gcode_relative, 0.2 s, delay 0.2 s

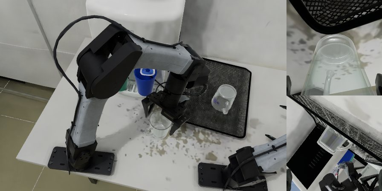R 165 -366 92, 62 69 -38, -73 32 -60, 98. L 140 -2 59, -31 21 -93, -56 -83 0, 98. Camera -223 15 719, 57 6 -82, 11 -99 0

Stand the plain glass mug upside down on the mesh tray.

T1 G91 G1 X0.0 Y0.0 Z0.0 A0.0 B0.0 C0.0 S98.2
T2 G91 G1 X-1.3 Y1.9 Z-3.7 A0.0 B0.0 C0.0 S98.2
